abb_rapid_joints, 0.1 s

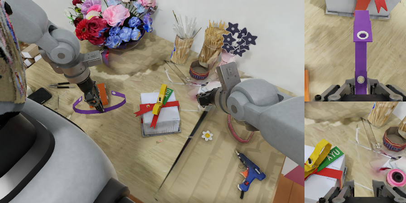R joints 60 36 -114 120 97 -20 5, 480 -115 231, 47 47 -75, 76 -64 8, 28. L joints 110 47 -38 -127 -111 25 -2, 312 196 119, 7 -23 -97, -73 -68 11, 19. Camera -14 -225 848, 50 31 -81, 52 -85 0
T_ROB_R: MoveAbsJ [60.3,36.4,-113.6,120.5,96.5,-20.3,5.2], vmax, fine, tool0;
T_ROB_R: g_MoveTo 27.6;
T_ROB_L: MoveAbsJ [109.6,47.4,-38.4,-127.2,-111.2,25.3,-1.9], vmax, fine, tool0;
T_ROB_L: g_MoveTo 19.3;

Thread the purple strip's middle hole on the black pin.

T_ROB_R: MoveAbsJ [60.5,36.5,-114.9,117.0,91.6,-20.4,-1.0], vmax, fine, tool0;
T_ROB_R: g_MoveTo 27.8;
T_ROB_L: MoveAbsJ [107.7,51.3,-37.6,-125.9,-108.9,23.7,3.8], vmax, fine, tool0;
T_ROB_L: g_MoveTo 12.2;
